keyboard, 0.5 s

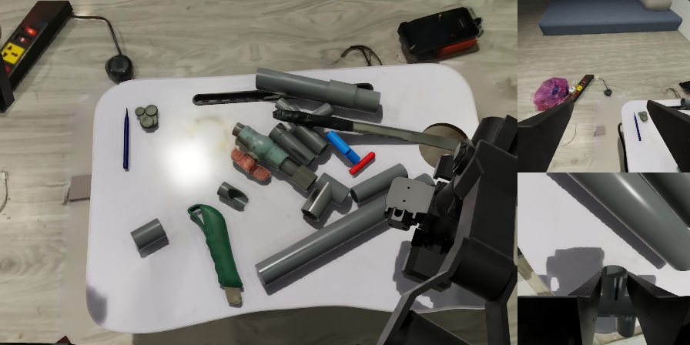R 254 806 198, 0 100 -3, 39 3 92, 24. L -348 539 333, 0 61 79, 100 -1 1, 86. Camera 840, 0 94 34, 100 0 0

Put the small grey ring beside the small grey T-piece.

R> a1 f8 x24
